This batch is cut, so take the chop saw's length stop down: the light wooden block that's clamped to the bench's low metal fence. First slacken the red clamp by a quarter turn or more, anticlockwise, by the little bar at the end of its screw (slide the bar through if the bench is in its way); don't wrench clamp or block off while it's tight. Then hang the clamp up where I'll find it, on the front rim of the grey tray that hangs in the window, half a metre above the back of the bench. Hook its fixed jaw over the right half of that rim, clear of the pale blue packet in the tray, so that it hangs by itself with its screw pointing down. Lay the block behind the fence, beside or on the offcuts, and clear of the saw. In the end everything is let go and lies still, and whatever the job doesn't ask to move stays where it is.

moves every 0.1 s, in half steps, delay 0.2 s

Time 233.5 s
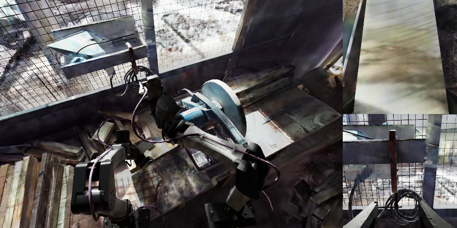C551 R474611378457482589590498543039 L470707347557576530551496414070

L477426568507522492490
L480450563502518492490
L491454543505514491490
L487454555508510494490
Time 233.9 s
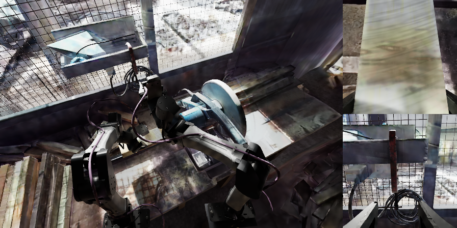C551 R474611378457482589590498543039 L462696359557578527544499410070

L484456566509508499490
L476464583507506504490
L470484585504504514490
L472494569500502519490
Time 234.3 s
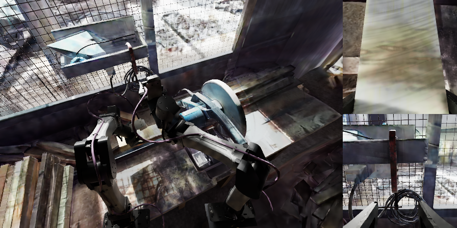C551 R474611378457482589590498543039 L459696367557579522541496409070

L480498552498502520490
L484500537498502518490
L493494529500504515490
L496490526503502511490
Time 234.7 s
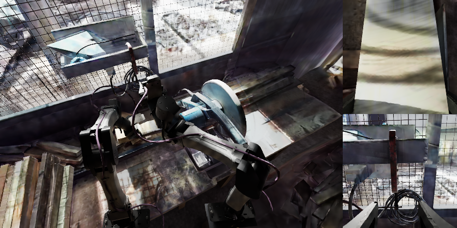C551 R474611378457482589590498543039 L453701378548586519541497409070

L499482525506502506490
L499478523508500502490
L501478523511500499490
L502484521509500499490
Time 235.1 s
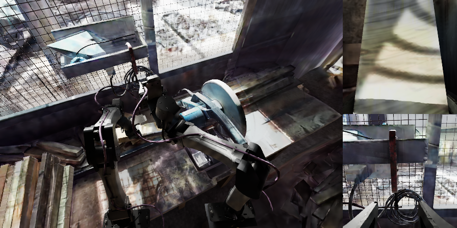C551 R474611378457482589590498543039 L452705379542589515540496409070

L502488520509500499490
L502492520509500499490
L501496517509500499490
L502496515507500498490
L500496513
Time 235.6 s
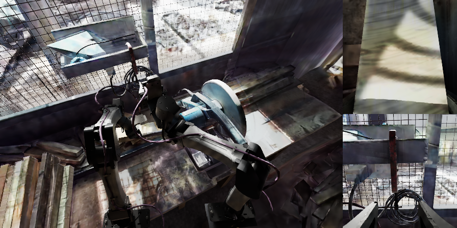C551 R474611378457482589590498543039 L452706379542589516540497408070

L501494511
L501494511
L501494511
L501494511
L501494509
L501494509
L502494507
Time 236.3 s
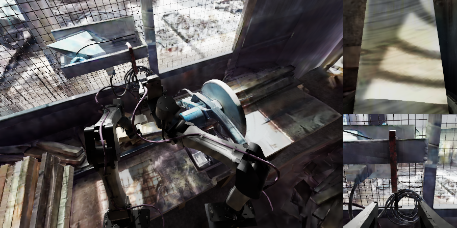C551 R474611378457482589590498543039 L452706380542589517540498408070

L502494507
L503494505
L503494505
L503494505
L501494504
L501494504
L501494504
L503494503
L502494501
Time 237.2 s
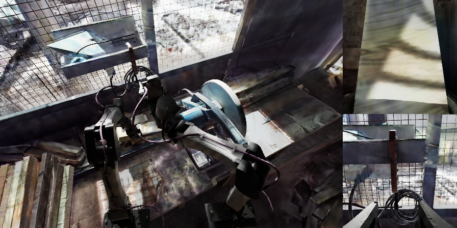C551 R474611378457482589590498543039 L452706381542589517540499408070

L502494501
L502494501
L502494501502500501520
L502494501500500500520
L502494501500500500519
L495504490
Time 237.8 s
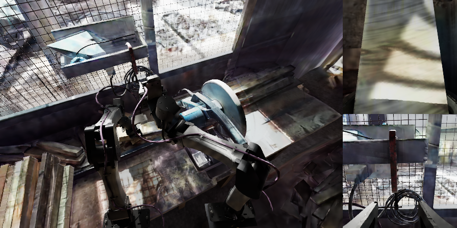C551 R474611378457482589590498543039 L453705382543588518539500408079

L493512483492498506500
L493512483492498506500
L493512483492498506500
L493512483494500505500
L490502484494500505500
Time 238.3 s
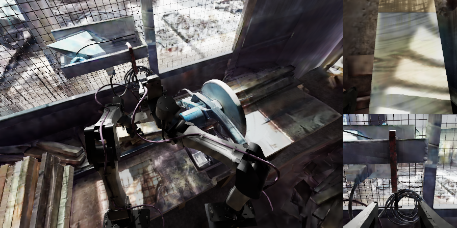C551 R474611378457482589590498543039 L453704384544587521539502408088

L489488488
L482462490
L475442492
L470424489506500502500
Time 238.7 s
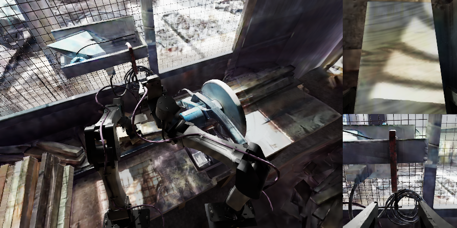C551 R474611378457482589590498543039 L453705381543589517540498408088

L470418480508502502500
L485422454506504502500
L497428436504504501500
L503442436
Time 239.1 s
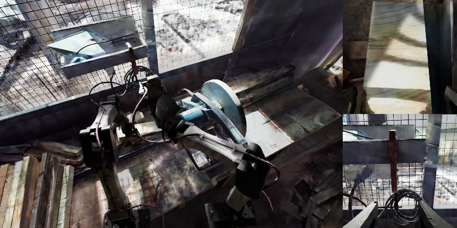C551 R474611378457482589590498543039 L449697378543589518541498409088

L503460442
L500482466
L497498482
L498502493
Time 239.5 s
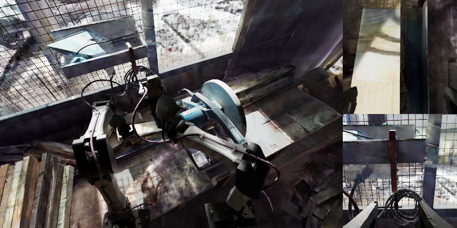C551 R474611378457482589590498543039 L449687369542589519541500409088

hold
hold
hold
hold
hold
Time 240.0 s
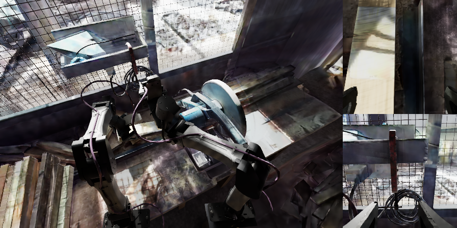C551 R474611378457482589590498543039 L449687368542589518540499409088

hold
hold
hold
hold
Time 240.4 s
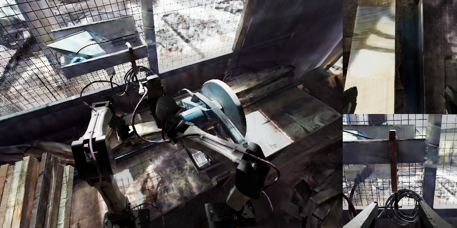C551 R474611378457482589590498543039 L449687368542589518540500408088

hold
hold
hold
hold
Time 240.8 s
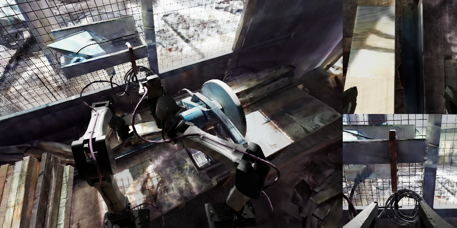C551 R474611378457482589590498543039 L449687368542589518540500408088

hold
hold
hold
hold
